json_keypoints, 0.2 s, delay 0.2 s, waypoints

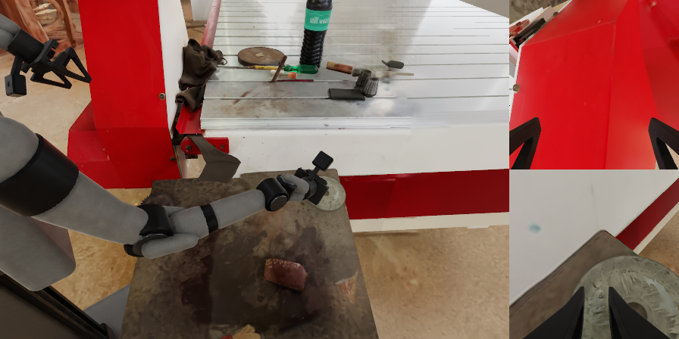R 696 -182 14, 88 24 -42, 20 -97 -12, 20. L 193 242 298, 56 -2 -83, -50 79 -36, 89. Camera 194 -525 599, 43 58 -69, 82 -57 2
{"right": {"points": [590.4, -210.4, 64.6, 691.5, -162.6, 16.7, 699.6, -201.2, 11.8]}, "left": {"points": [125.7, 244.8, 397.5, 165.2, 284.8, 278.3, 220.0, 199.0, 317.5]}}

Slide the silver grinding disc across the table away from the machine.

{"right": {"points": [610.7, -188.6, 65.2, 713.2, -147.2, 17.3, 718.0, -166.5, 15.2]}}
